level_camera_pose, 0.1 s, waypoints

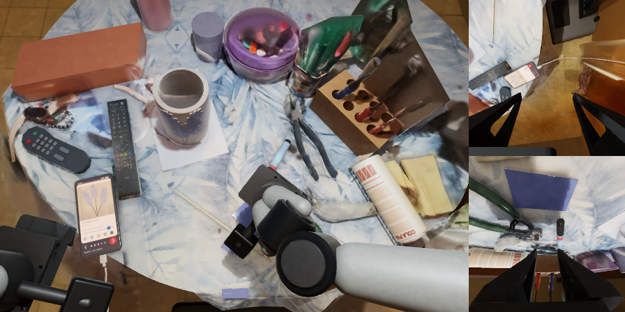R 109 559 138, 26 89 37, -78 -4 63, 36. L -217 446 -10, 0 100 -1, -23 -1 -97, 90. Camera 638, 5 94 35, 100 -5 0
R527640285526589537422496563036 L446611247500600499477499403090

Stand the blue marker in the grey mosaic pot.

R523644287526588541417499556037 L446611248500600499477499403089
